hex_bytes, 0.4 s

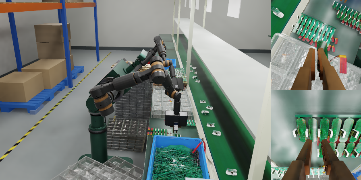R 266 811 1426, 3 98 21, -99 1 11, 12. L 315 686 1708, 14 85 -50, -94 -5 -35, 3. Base. Camera 865, 0 34 94, 100 0 0

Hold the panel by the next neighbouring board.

81382F873802801802D7E3F358C57C9A986A4ABFFF800800800
